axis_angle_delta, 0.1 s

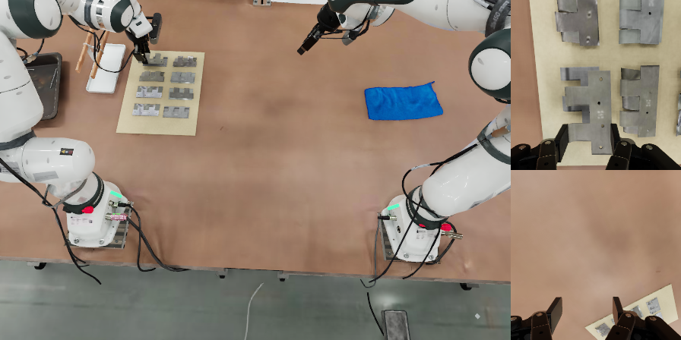R 508 -144 236, -1 45 -89, -88 41 22, 62. L 599 464 46, -2 2 -100, -100 0 2, 51. Camera -285 1 1067, 37 0 -93, 4 -100 2

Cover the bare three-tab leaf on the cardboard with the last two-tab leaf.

right position: 0.0 0.0 0.0; gripper: 6.3
left position: 1.2 -0.5 -1.8; rotation: -0.81 -0.31 -0.50 1.7; gripper: 3.2
